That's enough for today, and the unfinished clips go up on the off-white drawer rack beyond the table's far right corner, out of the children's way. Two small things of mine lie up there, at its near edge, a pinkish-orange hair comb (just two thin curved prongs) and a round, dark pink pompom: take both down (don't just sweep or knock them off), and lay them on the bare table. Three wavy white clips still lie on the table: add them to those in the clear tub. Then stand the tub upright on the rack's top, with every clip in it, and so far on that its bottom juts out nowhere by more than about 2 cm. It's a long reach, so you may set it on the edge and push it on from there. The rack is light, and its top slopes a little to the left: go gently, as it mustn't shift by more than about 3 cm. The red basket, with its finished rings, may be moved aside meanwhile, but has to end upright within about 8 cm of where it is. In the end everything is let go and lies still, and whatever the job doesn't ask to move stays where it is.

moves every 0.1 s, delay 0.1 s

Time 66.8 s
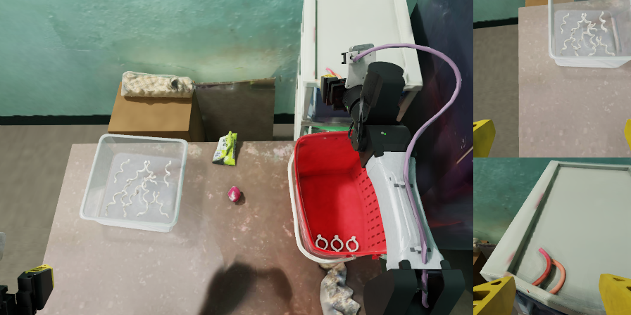C562 R564647379497539592599488508061 L414645274504574567600499495094

R497525521
R496519515499501500500
R496514512499502500500
R497510509
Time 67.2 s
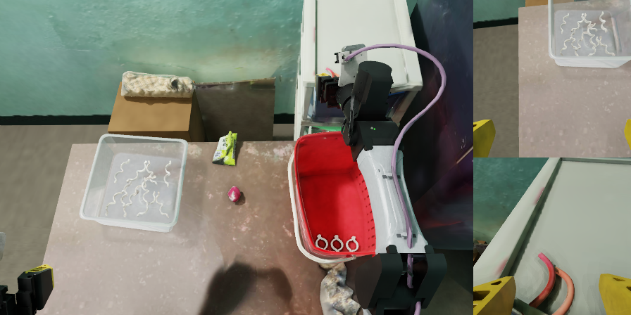C562 R563654385497540592599488509061 L414645274504574567600499495094

R498508510
R499511506
R500515505497502500500
R500516504497502500500
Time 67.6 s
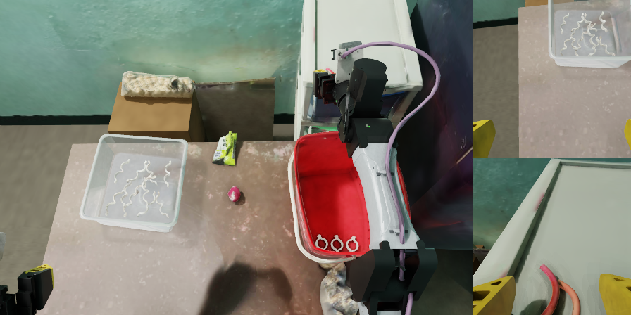C562 R563654388498538592599488507061 L414645274504574567600499495094

R500515504497502500500
R499515504
R499515504
R499514503
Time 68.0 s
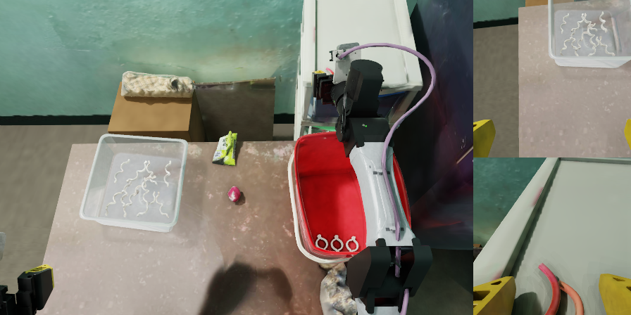C562 R563656390499538592599487506061 L414645274504574567600499495094

R500513502
R500510501
R500508500
R500507500
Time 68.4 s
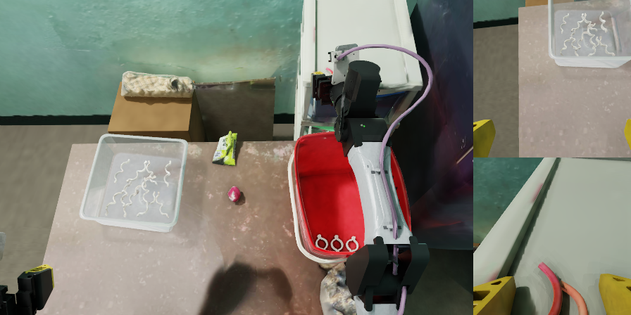C562 R563658390499539592599487506061 L414645274504574567600499495094

R500507500
R499507500
R500508500
R500508499
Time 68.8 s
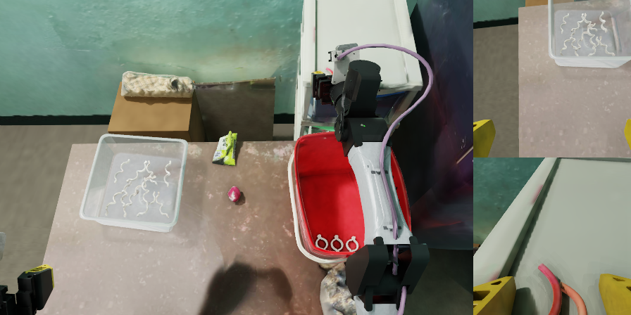C562 R563657390499538592599487506061 L414645274504574567600499495094

R500509499
R499509499
R500509499
R500509499
R500509499
R499512499
R499514499
R499514499
R499511499
R499509498
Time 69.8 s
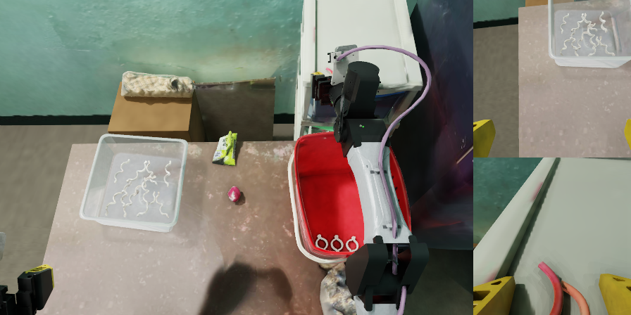C562 R562659391499538592599487506061 L414645274504574567600499495094

R499509498
R499509497
R499509497
R499510497
R499510497497500501500
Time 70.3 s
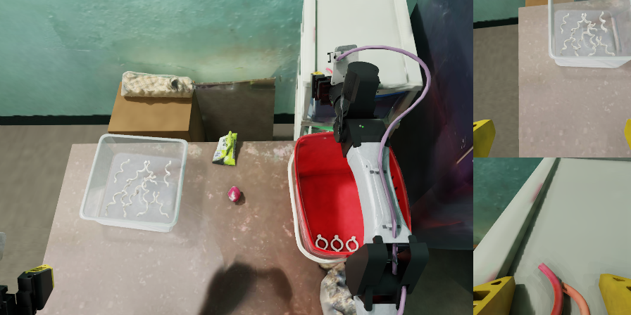C562 R562658391500538593599487506061 L414645274504574567600499495094

R499510497497500501500
R499510496496500501500
R499510496496500501500
R499510496496500501500
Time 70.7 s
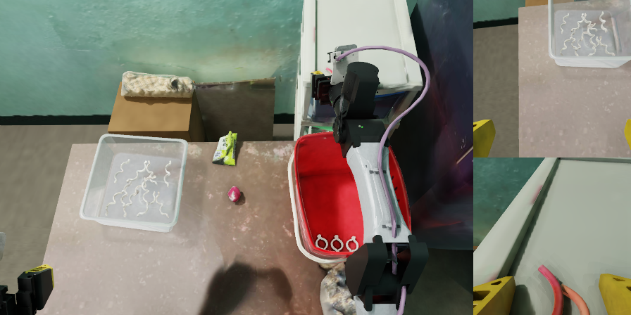C562 R562658391500537593599487505061 L414645274504574567600499495094

R499510496496500501500
R499511496496500501495
R499510496496500501495
R499511496496500501492
R499511496496500501492
R499511496496499501492
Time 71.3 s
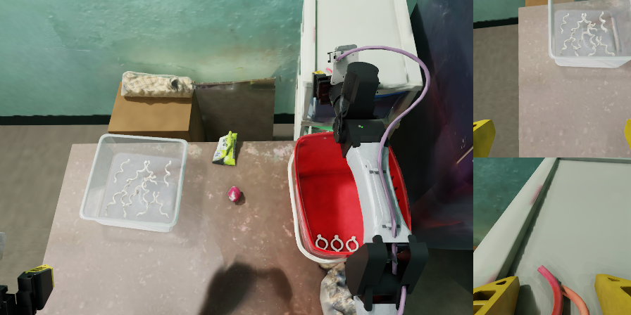C562 R563658391500537593599487505051 L414645274504574567600499495094

R499511496495499501492
R499511495495500501492
R499511495495500501492
R499511495495500501492
